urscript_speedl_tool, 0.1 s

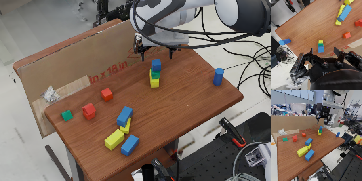R 67 970 974, -1 100 -1, -99 -1 -11, 89. Camera 1095, 0 76 65, 100 0 0

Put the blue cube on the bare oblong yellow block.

speedl(in_tool([0.000, 0.000, 0.000, 0.00, 0.00, 0.00]), a=5)
rq_move(0)
